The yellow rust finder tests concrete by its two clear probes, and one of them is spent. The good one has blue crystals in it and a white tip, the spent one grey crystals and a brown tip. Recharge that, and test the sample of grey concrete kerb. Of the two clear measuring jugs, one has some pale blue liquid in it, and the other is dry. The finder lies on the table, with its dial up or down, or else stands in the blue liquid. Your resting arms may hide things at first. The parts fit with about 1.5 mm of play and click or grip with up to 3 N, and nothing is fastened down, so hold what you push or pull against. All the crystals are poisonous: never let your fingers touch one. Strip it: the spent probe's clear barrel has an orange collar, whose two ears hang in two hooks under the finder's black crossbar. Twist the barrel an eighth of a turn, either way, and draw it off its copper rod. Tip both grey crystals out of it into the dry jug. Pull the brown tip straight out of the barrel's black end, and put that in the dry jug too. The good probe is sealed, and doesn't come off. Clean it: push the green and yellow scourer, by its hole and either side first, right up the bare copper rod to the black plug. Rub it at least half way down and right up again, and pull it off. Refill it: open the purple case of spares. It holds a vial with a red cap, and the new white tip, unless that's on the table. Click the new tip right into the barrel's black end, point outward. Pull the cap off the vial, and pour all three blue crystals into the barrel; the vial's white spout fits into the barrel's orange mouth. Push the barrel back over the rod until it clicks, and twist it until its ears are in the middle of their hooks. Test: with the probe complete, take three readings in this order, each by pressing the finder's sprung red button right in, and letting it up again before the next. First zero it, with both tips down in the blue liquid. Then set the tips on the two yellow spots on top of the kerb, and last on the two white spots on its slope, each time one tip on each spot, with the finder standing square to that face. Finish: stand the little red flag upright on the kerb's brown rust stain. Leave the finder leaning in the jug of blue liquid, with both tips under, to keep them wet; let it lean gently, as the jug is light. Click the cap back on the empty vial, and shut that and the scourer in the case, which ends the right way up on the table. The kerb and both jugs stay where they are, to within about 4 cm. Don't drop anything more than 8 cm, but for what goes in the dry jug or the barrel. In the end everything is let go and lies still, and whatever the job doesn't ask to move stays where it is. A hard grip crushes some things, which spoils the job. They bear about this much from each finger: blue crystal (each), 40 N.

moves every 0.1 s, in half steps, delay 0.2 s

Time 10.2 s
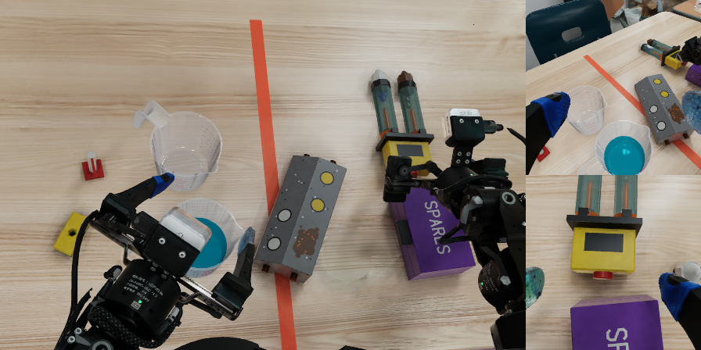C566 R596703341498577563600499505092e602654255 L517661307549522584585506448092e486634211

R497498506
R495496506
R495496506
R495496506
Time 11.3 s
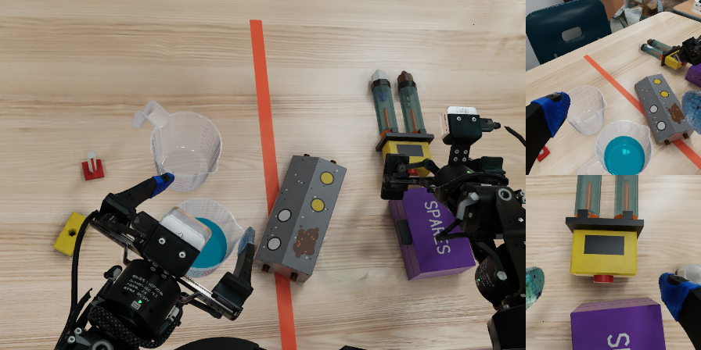C566 R595704343498577564600499504092e601654257 L517661307549522584585506448092e486634211

R497530512
R497522508
R497518506
R499516506
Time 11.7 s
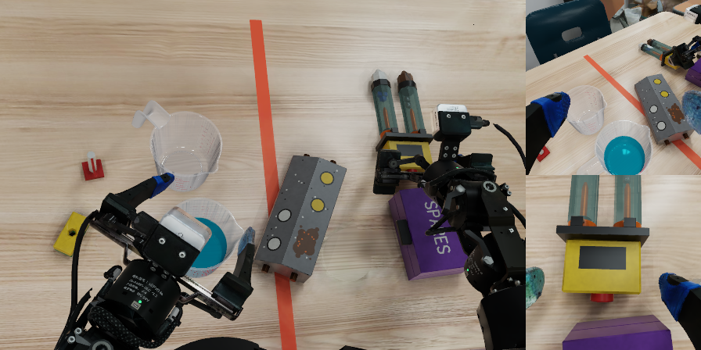C566 R595709346498577564600499504092e600654261 L517661307549522584585506448092e486634211

R497514506
R497514506
R497516506
R500514504
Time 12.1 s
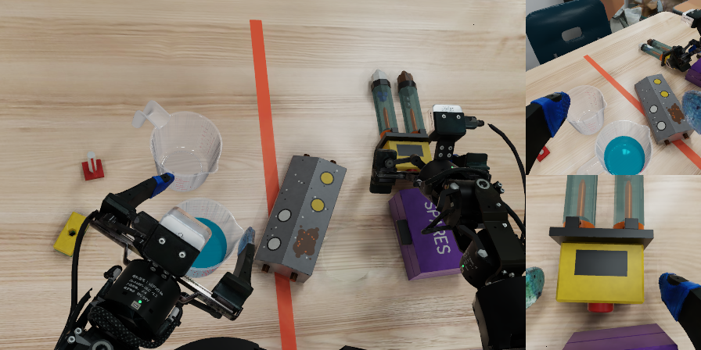C566 R595712347498577564600499504092e599654263 L517661307549522584585506448092e486634211

R498508502
R498504500
R498502500500498502460
R498500500500498502460
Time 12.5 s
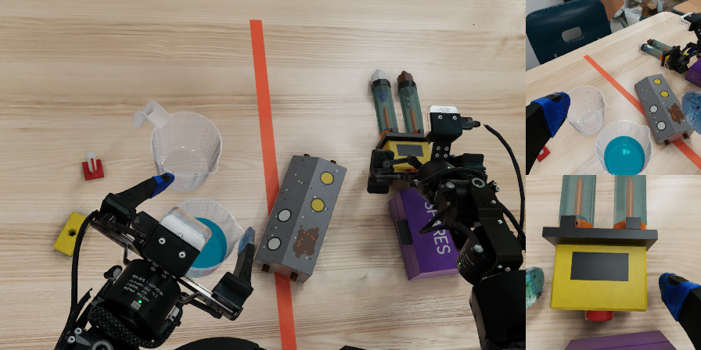C566 R595714348498577564600499504086e598654265 L517661307549522584585506448092e486634211

R500500500500498502460
R502500500500500500460
R500500500500500500460
R500500500500500500460
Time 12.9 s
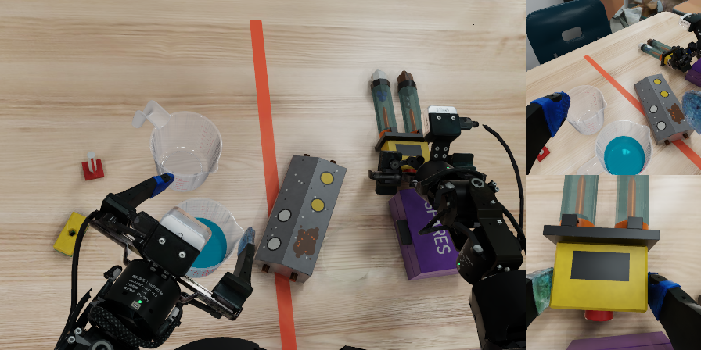C566 R595714348497577563600499505066e598654265 L517661307549522584585506448092e486634211

hold
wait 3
R500474500506492497490 L514500517491510507460
R500450498513486493490 L529502533481520514460
R500440500521478486490 L542484542482526518469
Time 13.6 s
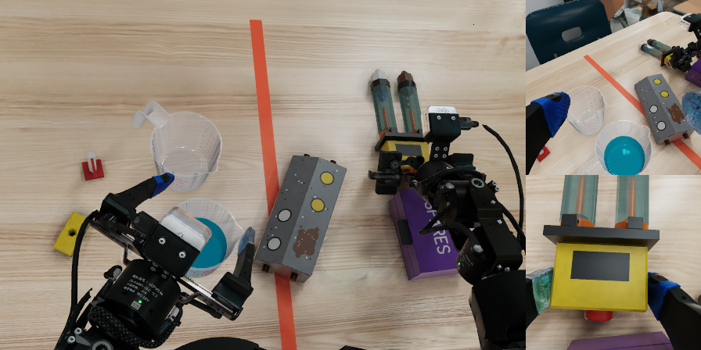C566 R594713347496577564600499506066e599654263 L517663308549528582585505448078e485635214

R500442500526474482490 L546476542484526519487
R494446499528472483490 L550468541486526519500
R496448498528472483490 L552468541486528519500e465520615
R494454495528472483490 L555466539486528519500e478516625
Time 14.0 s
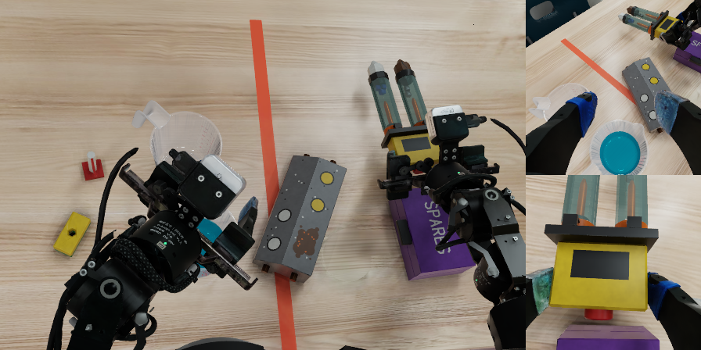C566 R594703346493568573597487522066e604653257 L526662315558547567574504433047e479640229

R494458495528472483490 L553468537486526521500
R493462493528470485490 L553472537486524521500
R493464491526470484490 L557472535486526517500
R493468491526472482490 L557480531486526517500
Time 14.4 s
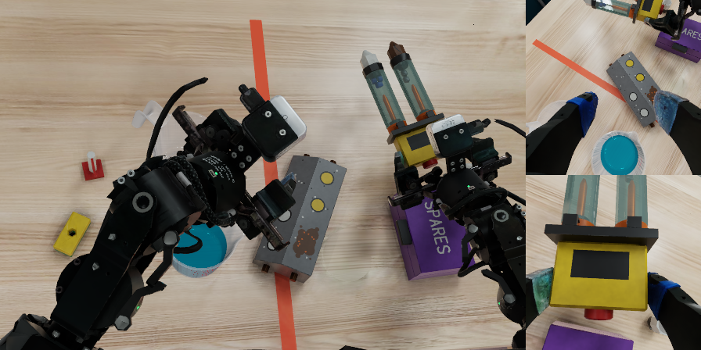C566 R593695345483555582586468539066e611651251 L537657321561565545557503418047e478643255

R491470491526472482490 L558486529486526519500
R491474491526472484490 L560496522484528519500
R493476491526472484490 L558502520484528519500e531456593
R495478491528472483490 L557518515482528518500e531450581
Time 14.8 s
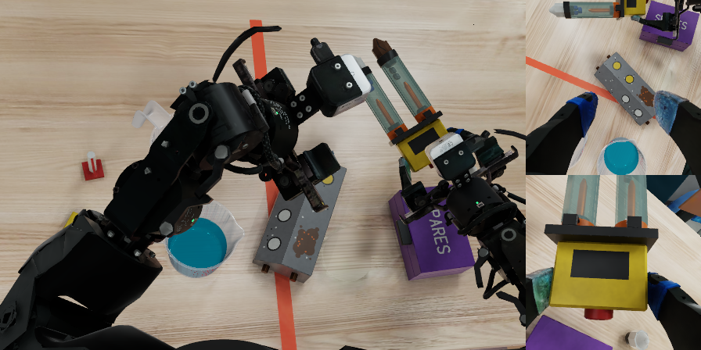C566 R592691343473545585574453549066e616648249 L547656325559576529544500410047e485641273

R495484487526474482490 L549528517484526521500
R493486487524474482490 L551540509482526518500
R493486489524474484490 L550548505482526518500
R499488494517484490490 L530534503489516511500e527468535
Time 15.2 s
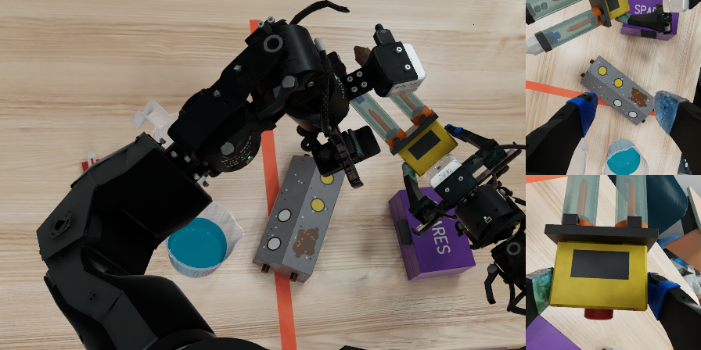C566 R590688341461535585555435552066e620646249 L557661327553585508527492404047e492635286

R498486496517484490490 L512512501495506506500e496466522
R492480495523476486490 L493502505
R492482495528474483490 L493502505
R494482495528474483490 L498502504
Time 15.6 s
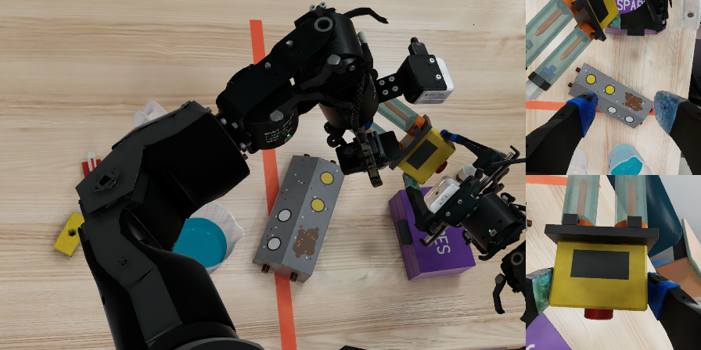C566 R589687338451530582540425552066e623644250 L562665327549587499518489402047e497630292

R493484493526472482490 L498500504e485478509
R495482493528472483490 Le483474508
R496480496528474483490 L492502503
R496480496528476481490
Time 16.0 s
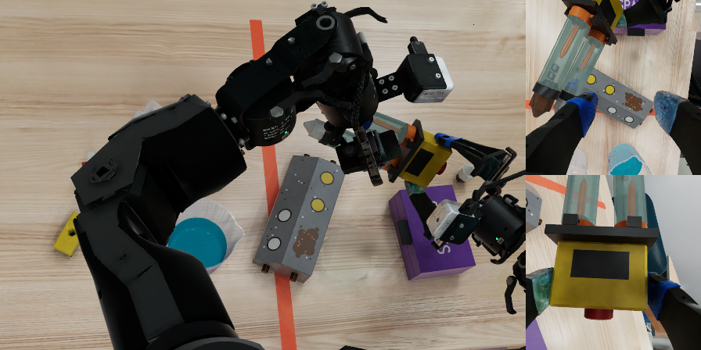C566 R587686336438524575519413545066e625643253 L562665327549587499519489402047e496629292

R496476496528474483490
R495474493528474483490
R498472496528474483490
R498472498526478484490
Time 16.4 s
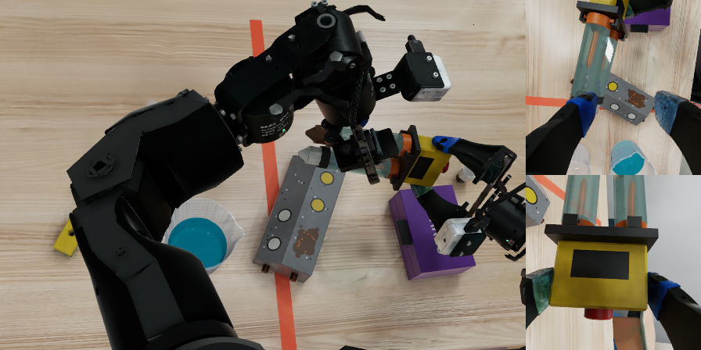C566 R587683334428522566499405531066e627641256 L561666327548588499519489403047e495627293

R500476502519486490490
R498478502515488493490 Le494490503
R498476502514488495490 Le496490504
R500474502515488493490
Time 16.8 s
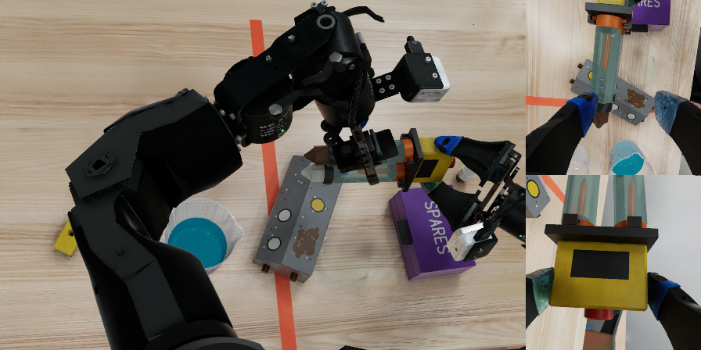C566 R587680333422522558486403518066e629639258 L561666327548587499519488403047e495627293

R500476502515488493490
R498478502514490495490
R498482504510496499490
R498488502
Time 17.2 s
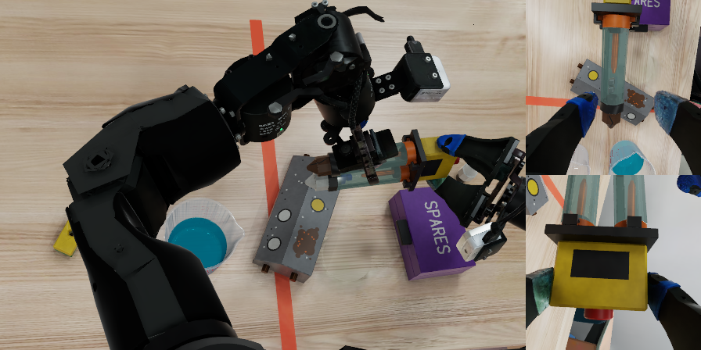C566 R587677333419522554480402510066e629638259 L561666327548588499519489403047e495626293

R498490502
R498492502
R500494502
R500494502
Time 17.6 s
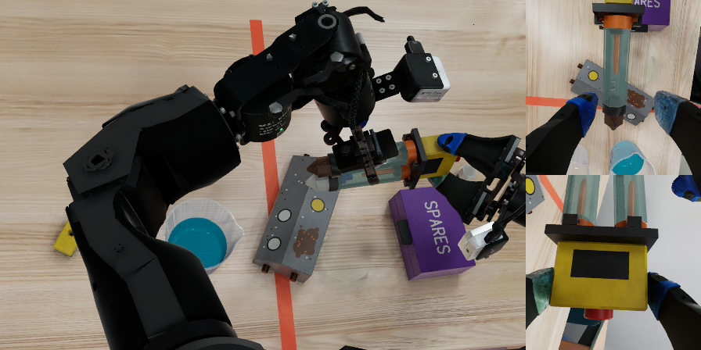C566 R587677333419522554480402509066e630637259 L561666327548588499519489403047e494626293

R500494502
R500496502
hold
hold
hold
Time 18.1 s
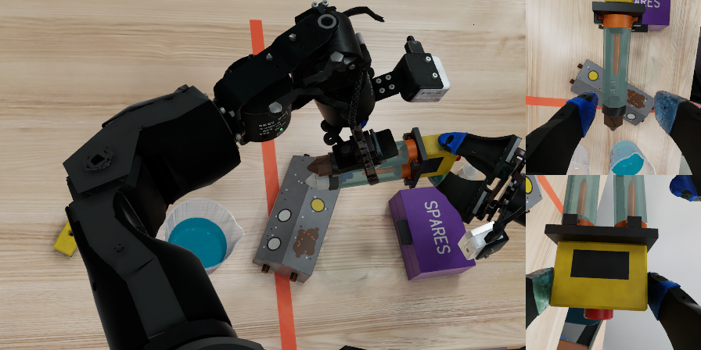C566 R587676333419521554481402508066e630637259 L561666327548588499519488403047e495626293

hold
L508520505502504496500
L511536507503506494500
L510544505500506498500
L512538497498508498500
L510526497498506498500
L508522497
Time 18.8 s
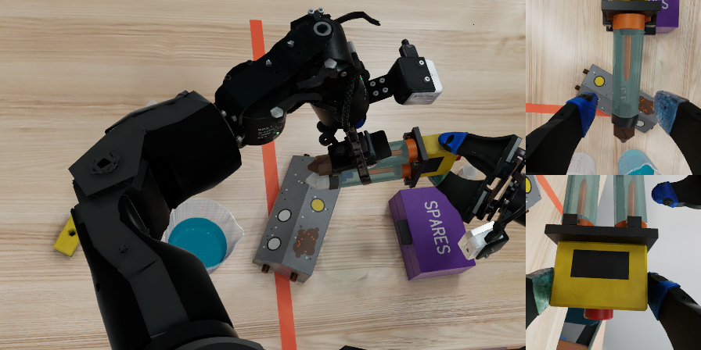C566 R587676333419521554481402508066e630637259 L563671329551586500516491402047e496628293

L513520495
L513518493
L513518495
L511518495
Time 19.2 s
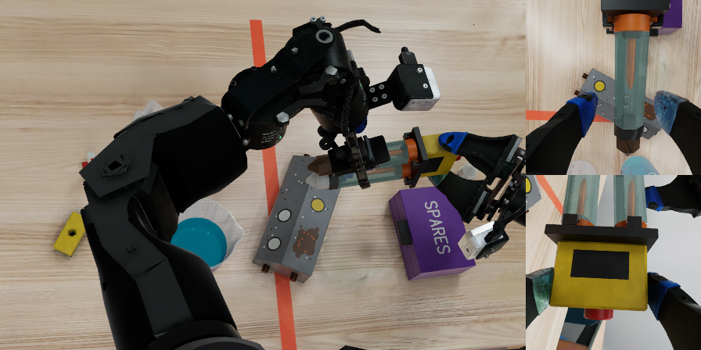C566 R587676333419521554481402508066e630637259 L564674330551586500516490402047e498629293

L511518493
L509514493
L507508495
L505504494
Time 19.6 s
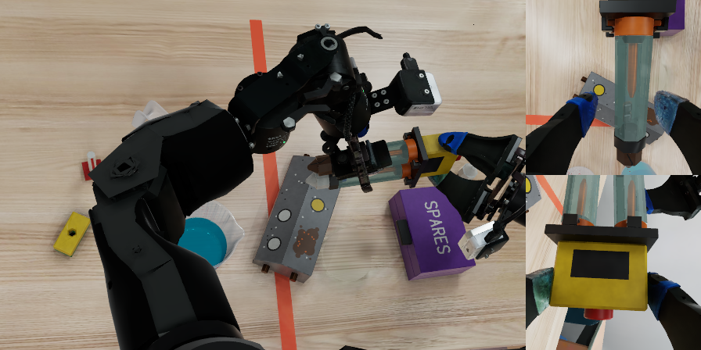C566 R587676333419521554481402508066e630637259 L565677330551586500516490402047e499630293

L505504494500502500460
L505504494500502500460
L502504496498502500468
L502504496498500500474
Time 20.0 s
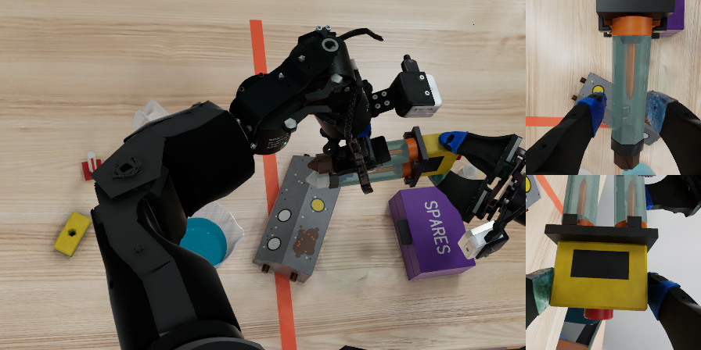C566 R587676333419521555481402508066e630637259 L566677329552586499515490402027e499630293

L502502498500500500474
L502502498500502500474
hold
hold
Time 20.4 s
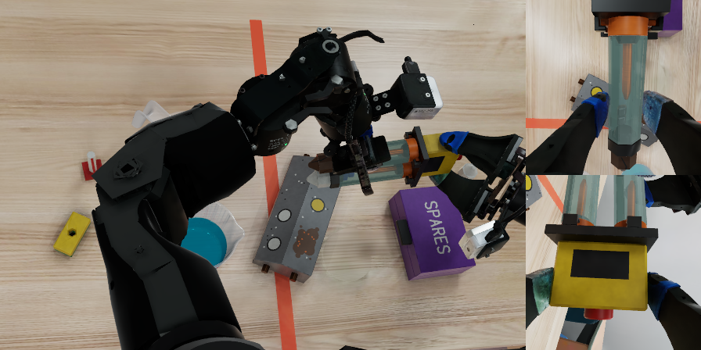C566 R587677333419521555480402508066e630637259 L566677329552586499514490402027e499630293

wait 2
L498500502514496503490
L498500504530494505490
L500500500536494503490
R496498498 L498500498534494503490
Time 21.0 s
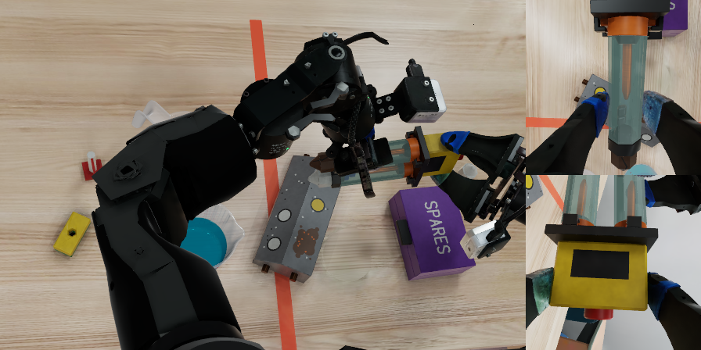C566 R588677333419521555480402508066e630637259 L566677330550586508516500401027e498631292

R496498498 L498500498534494505490
L498498498534494505490e493536467
L500500498534494505490e497542464
L501500494532494501490
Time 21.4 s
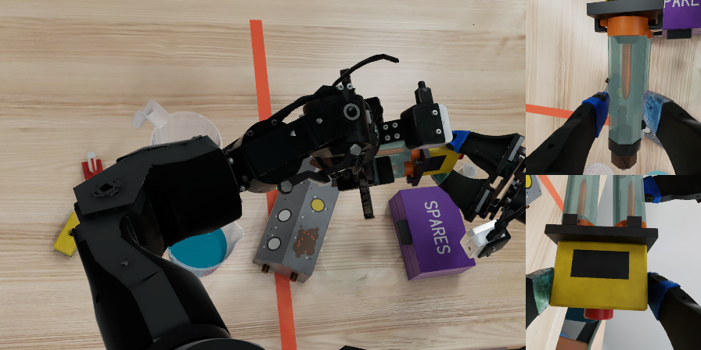C566 R588676333419521555480402508066e630637259 L566677331545582535519530407027e495636287

L500498496532494503490
R498502496 L500500496534494503490
L500500496534494503490e506534462
L500502496532496505490e508540457
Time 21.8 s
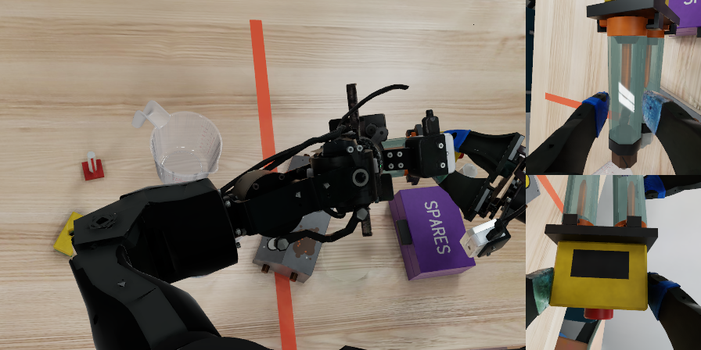C566 R588676333419521555480402508066e630637259 L566676332540571558522554419027e495642281

L491506493514496501490
L485508493
L478504496
R504502504 L474504498e486512475
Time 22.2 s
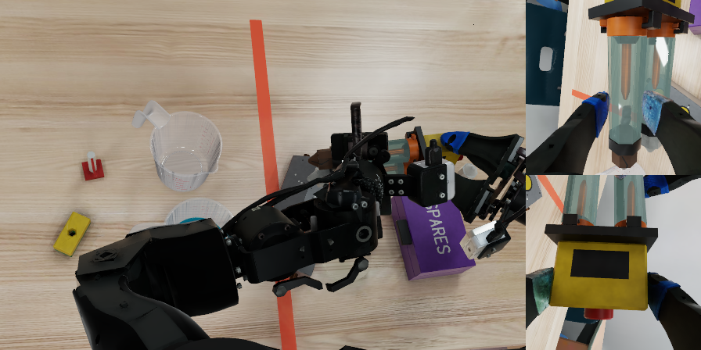C566 R587676333418521554480402508066e630637259 L565676331539565566523562425027e495645276

R505502507 L456508498e475510466
R507502507 L446510495
R507502507 L452508498
R506502505 L468500499
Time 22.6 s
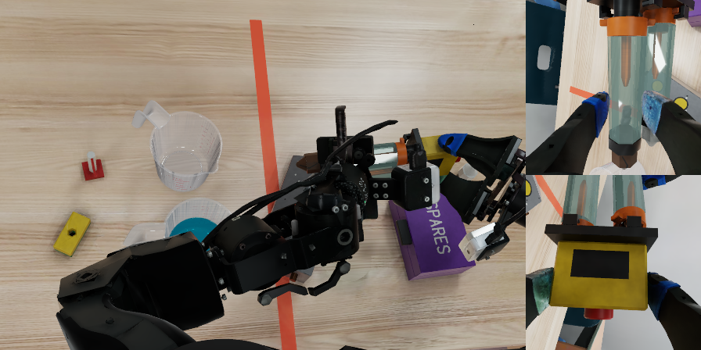C566 R586676332418520553481402507066e630637259 L558678330538566565523562425027e491646272

R504502502 L472498499
L474498500
L478498500
L482498500e489500485
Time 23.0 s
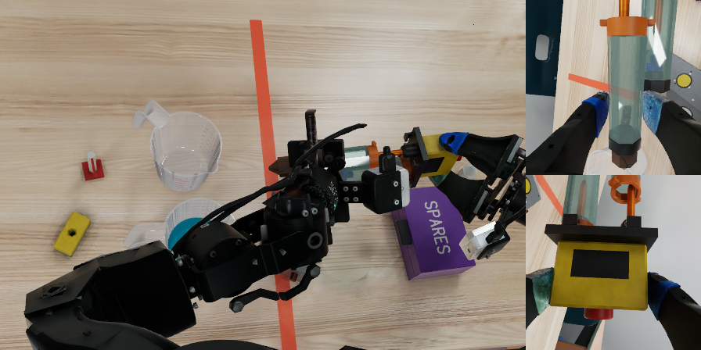C566 R587676333418520554481402508066e630637259 L553679329537566565523562425027e486645269

L482496502e489500485
L484496500
L482496502
L486496501
